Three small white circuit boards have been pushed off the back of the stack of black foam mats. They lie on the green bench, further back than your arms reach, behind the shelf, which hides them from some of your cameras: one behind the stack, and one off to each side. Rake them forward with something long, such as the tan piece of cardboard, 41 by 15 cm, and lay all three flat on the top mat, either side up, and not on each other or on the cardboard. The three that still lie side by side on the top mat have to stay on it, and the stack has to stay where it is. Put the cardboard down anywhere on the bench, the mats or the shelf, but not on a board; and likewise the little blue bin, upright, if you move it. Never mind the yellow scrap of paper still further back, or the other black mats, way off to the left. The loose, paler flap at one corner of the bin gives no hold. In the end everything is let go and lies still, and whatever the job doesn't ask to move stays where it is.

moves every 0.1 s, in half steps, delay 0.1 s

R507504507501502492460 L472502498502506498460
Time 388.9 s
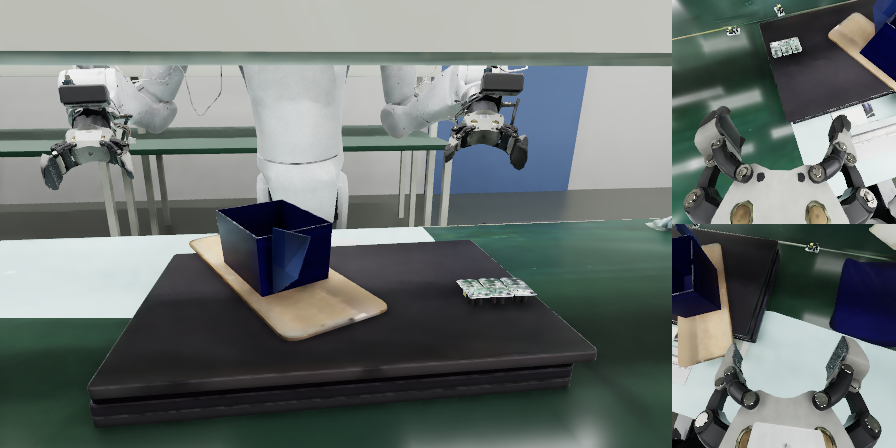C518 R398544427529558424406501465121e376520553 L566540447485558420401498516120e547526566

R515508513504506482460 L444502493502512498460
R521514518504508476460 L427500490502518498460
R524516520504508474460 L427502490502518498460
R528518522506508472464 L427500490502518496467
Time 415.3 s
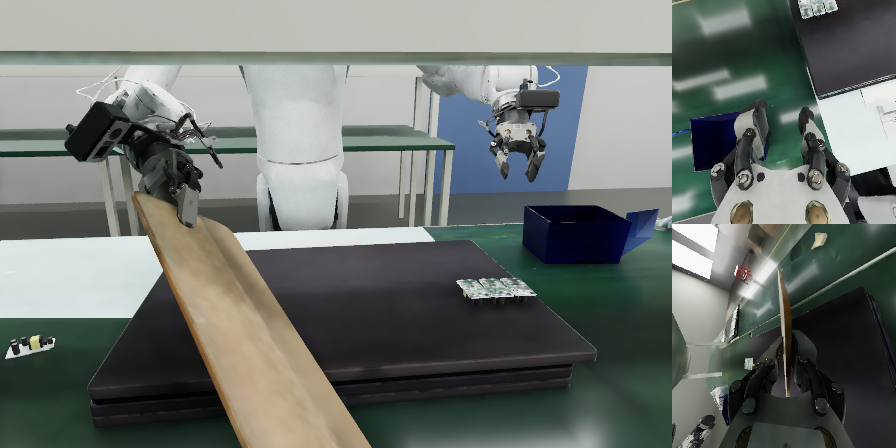C518 R455543369545540420431572497006e387526488 L587547458489567426401500514040e577498580

R416506493e472498520
R416506491
R414508491
R414508491
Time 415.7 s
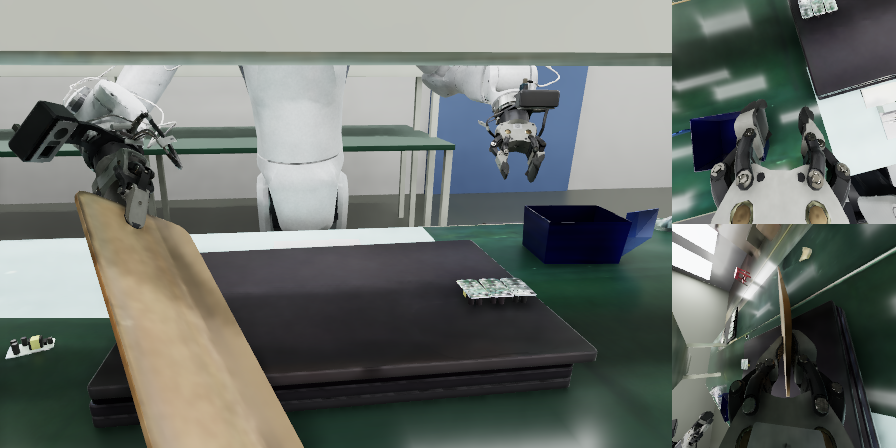C518 R440543368545540420431572497006e381525491 L587547458489567426401500514040e577498580

R414508491
R414508491
R414508493
R414508493
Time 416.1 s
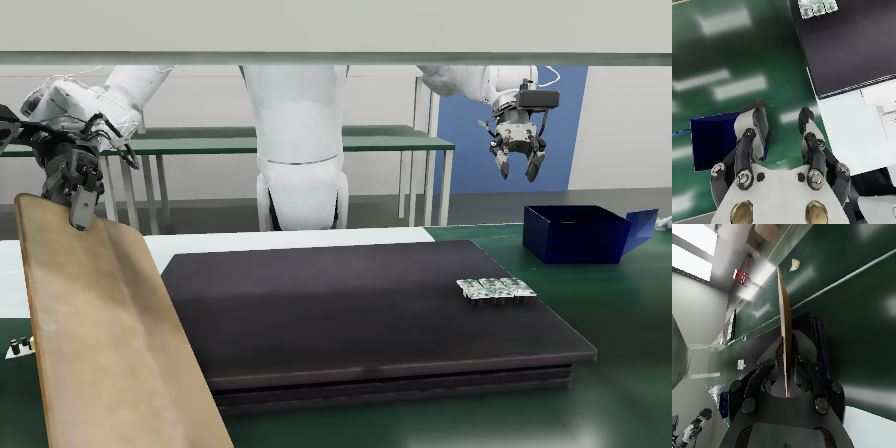C518 R426543366545540420431572497006e375522492 L587547458489567426401500514040e577498580

R412510491
R412508491
R414506495502504502495e485492507
R414504497502506502494e487494507
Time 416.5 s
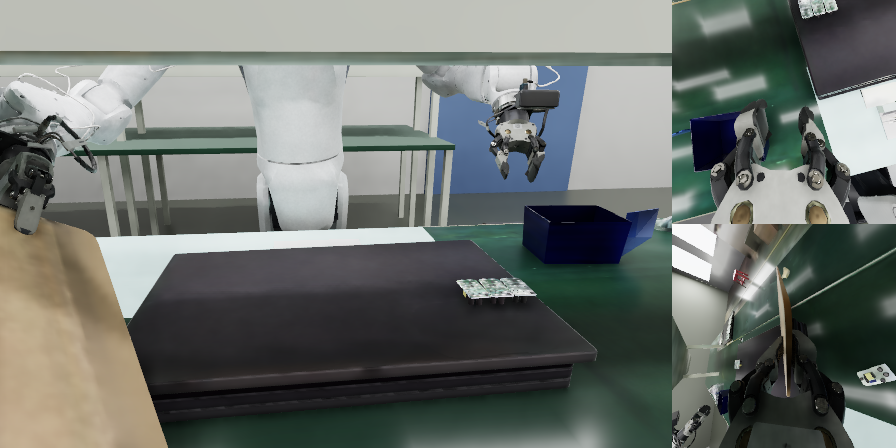C518 R411543365544540420431572497006e371519494 L587547458489567426401500514040e577498580

R427504508502514500494
R438500519504518500494
R461498533504522502494
R471494540504528504494
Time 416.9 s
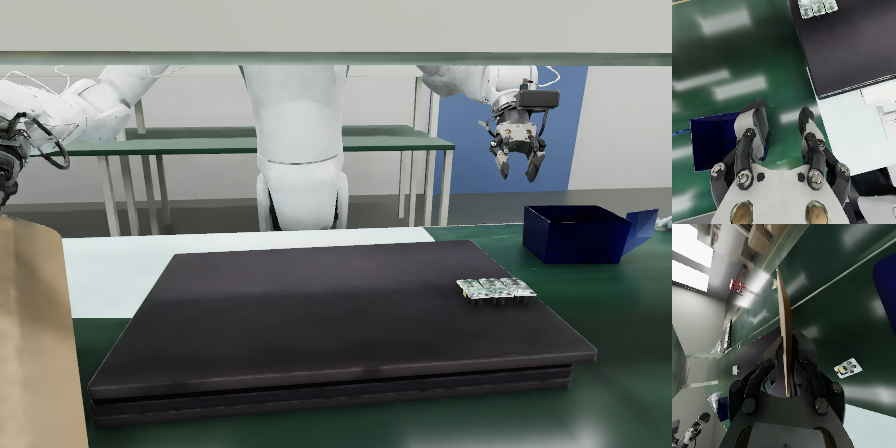C518 R398543366536541416431572505006e369519498 L587547458489567426401500514040e577498580

R498490550506532503494
R511486557508536503494
R525486558508534501494
R525488556506534499494
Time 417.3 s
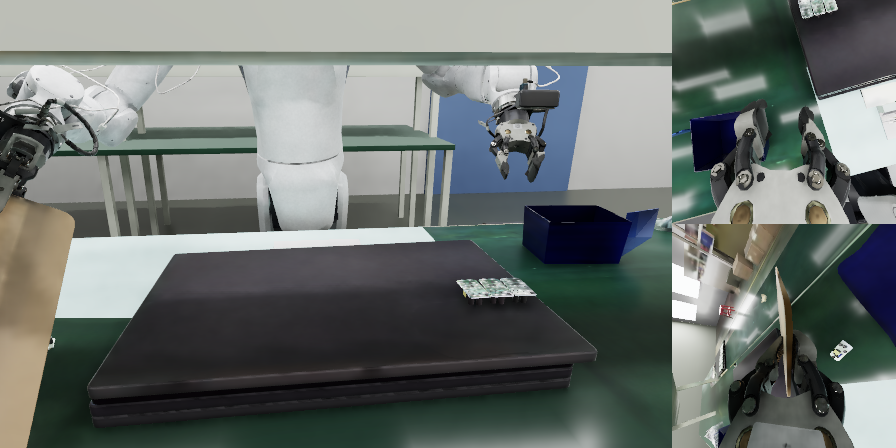C518 R397540374517545412432570523006e368522506 L587547458489567426401500514040e577498580

R513492557506532495494
R503496558505528490494
R489498557505526490494
R485498561505524488494
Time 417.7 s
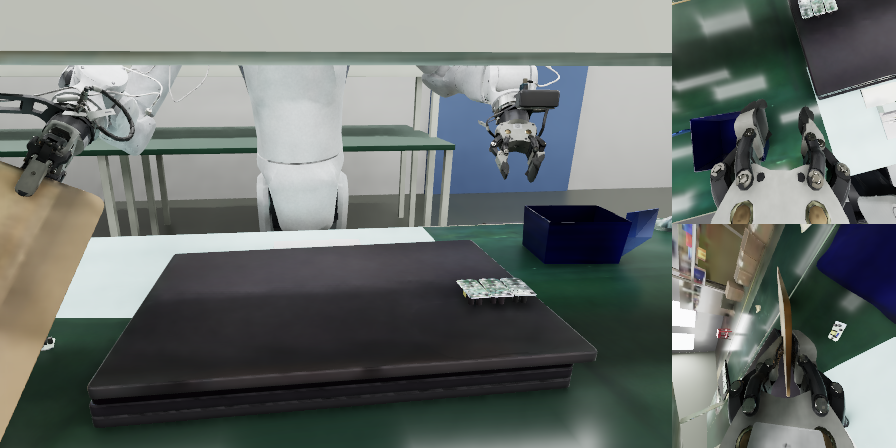C518 R399538387497548413443571541006e377529513 L587547458489567426401500514040e577498580

R478496524506516478494
R475496490505508468494e535516489
R471502463505504462495e531512468
R472508455505502460495
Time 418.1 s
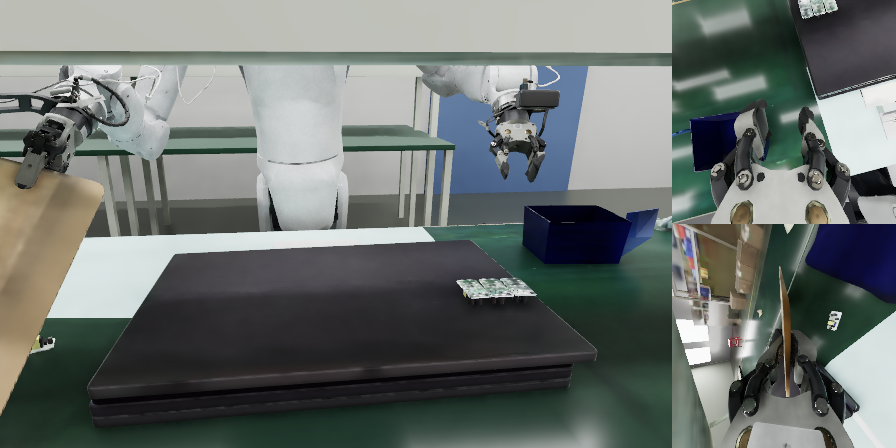C518 R396537389498552415460578548005e383533515 L587547458489567426401500514040e577498580

R477524464509502461495
R484536475511502461495
R488528497513500469495
R487516517516500479495
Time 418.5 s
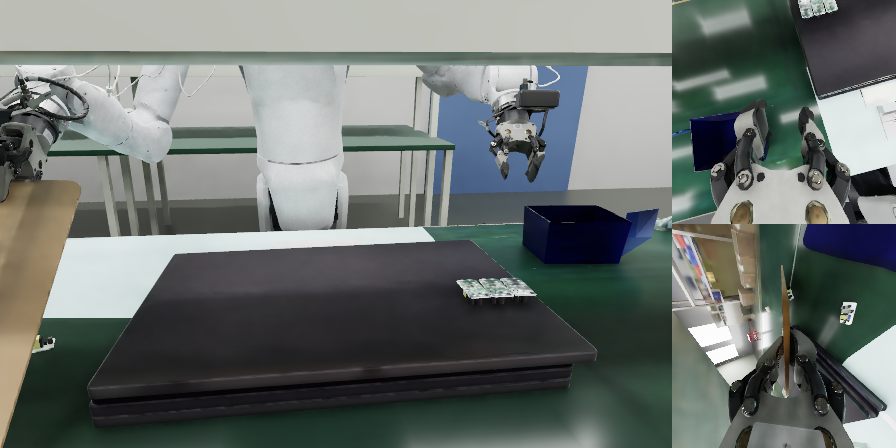C518 R392541383512555418482583553005e384532510 L587547458489567426401500514040e577498580

R484490541517498491495
R477478560518494504495
R478474574517492508495e368394545
R477478576517492509495e402404548
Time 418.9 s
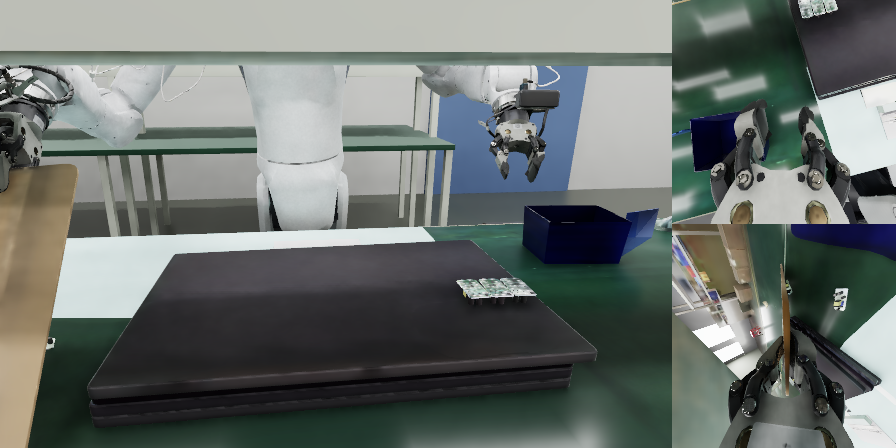C518 R390537390518561423488579560005e367522514 L587547458489567426401500514040e577498580

R478490574511494509495
R478496574507494507495
R481504579506496503495e475460576
R479508579504496500495e479456583
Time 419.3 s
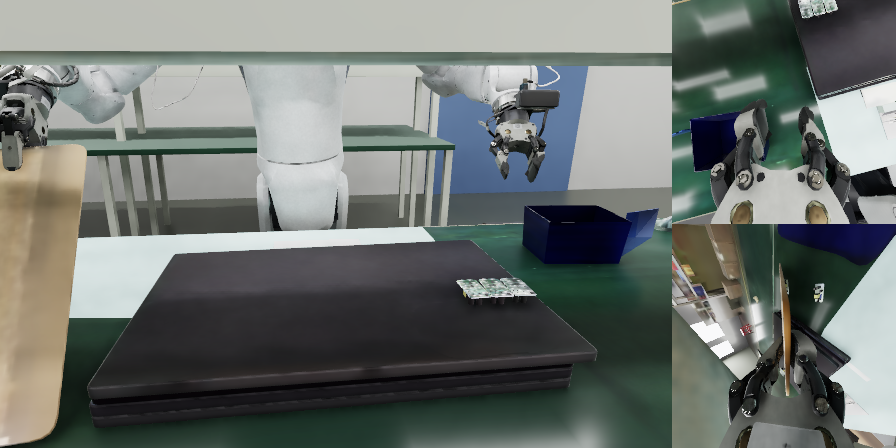C518 R386533404519566427483576563005e355510525 L587547458489567426401500514040e577498580

R479512579504496502495
R479512579504496502495
R488510551e496466552
R488508543e492458545
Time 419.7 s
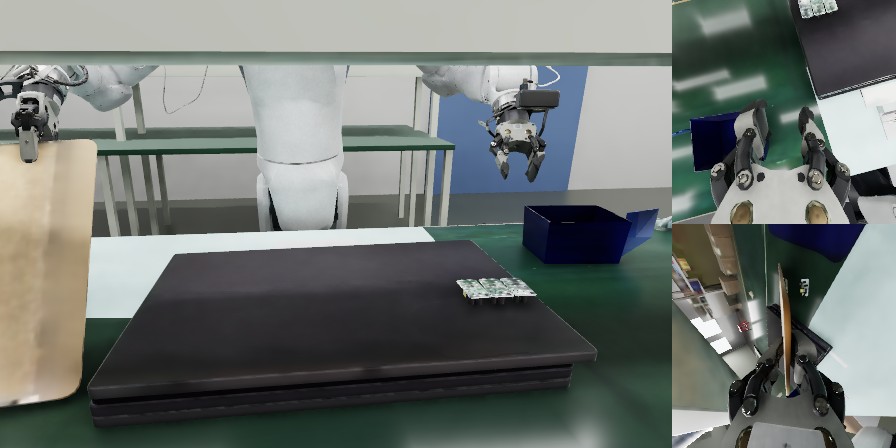C518 R383533418520566427481575563006e354504540 L587547458489567426401500514040e577498580

R488508545504496502495
R488508545
R489490531494500497495
R492472519483500492494e514478549
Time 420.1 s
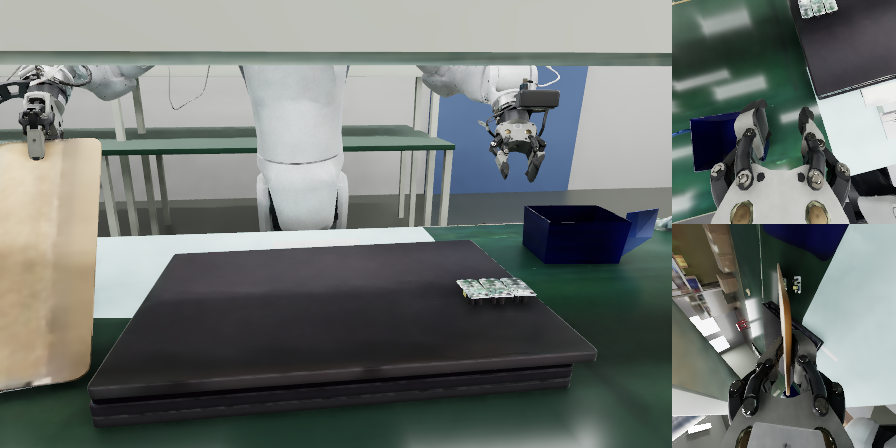C518 R381533425522565428480576562006e354498548 L587547458489567426401500514040e577498580

R493468511479500492495e512478545
R493474511482500494495
R495484508490500497495
R498494504
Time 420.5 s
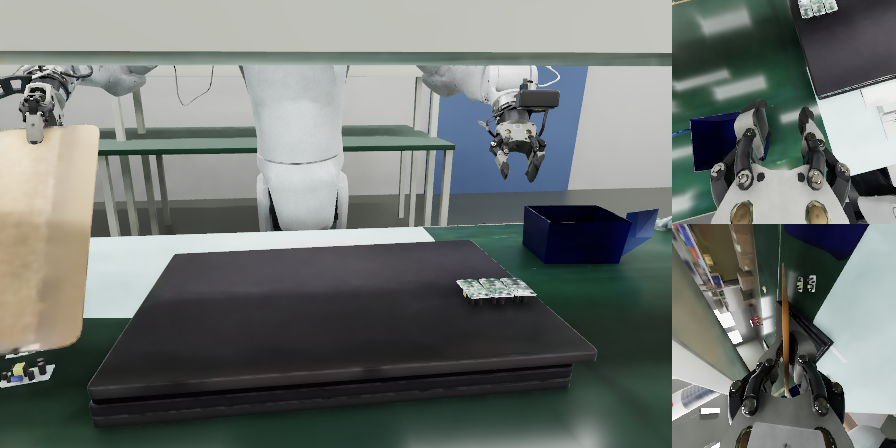C518 R379527427524554419483584552005e357496556 L587547458489567426401500514040e577498580

hold
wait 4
R527496492494500497495
R554494484490500495495
R572494480486498495495 L480498494499494512500
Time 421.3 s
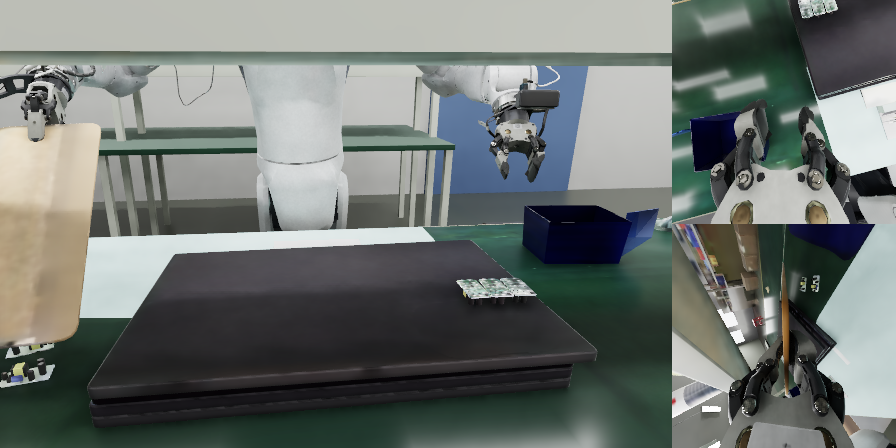C518 R382526426524551418484586549005e358497556 L587547458489567426401500514040e577498580

R574492478486498495495 L459496490496490522500
R574496478488496495495 L439494485496486528500
R574498476488496495495 L433494482495484532500
R574502478488498495495 L427494480495486534500
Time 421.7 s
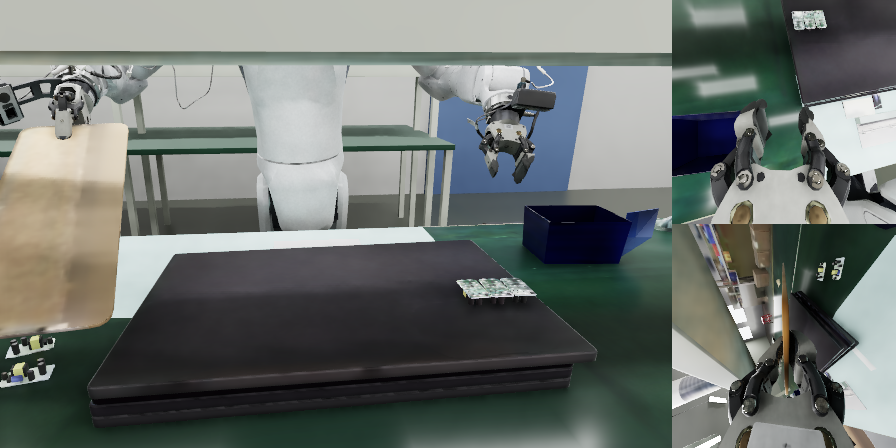C518 R396525422526542413487591540005e358501553 L579546455486563424401485506040e574501580

R576504480490498495495e499528464 L429494482495486536500
R576508480492496497495 L427492482495486536500
R574508478492496497495 L429492480495484534500
R574512480494498497495 L427492480493484534500
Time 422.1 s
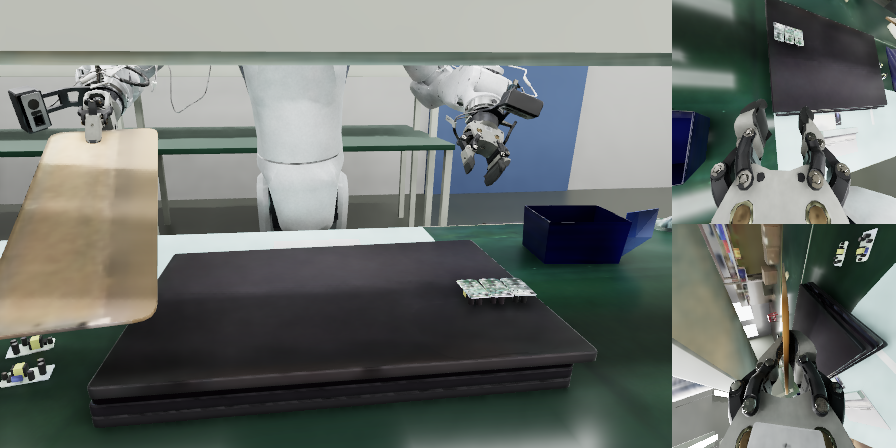C518 R410526417528536411489593534005e357506545 L565545452480557420408462496040e568507580

R572516482494498497495 L427492480493484536500e444540495
R574514482494498497495 L427492480495486536500
R572516482 L427490480495486536500
R572516480496498498495 L427490480493484534500
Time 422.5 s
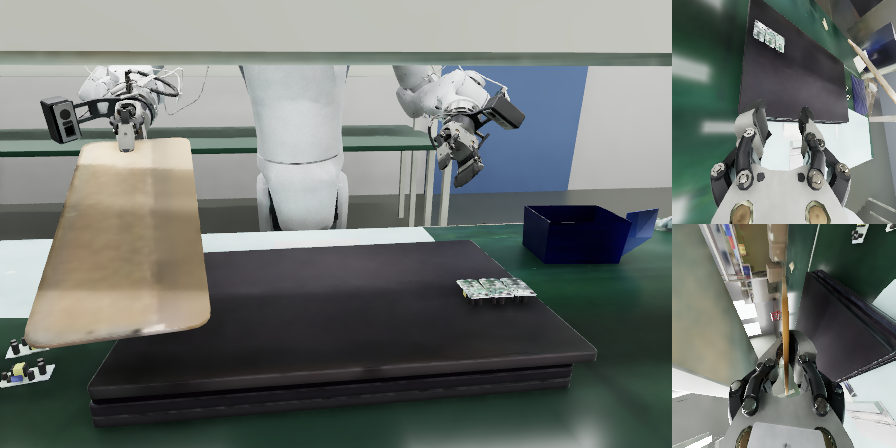C518 R423529414529532410490595530005e359513536 L552543448476549416421441488040e558513579

R570516480494498497495e543554464 L427492480493484534500
R570518482e551554468 L427492480495484536500
R572518482498498498495 L427490480495484536500
R572516480496498498495 L427490482495486536500
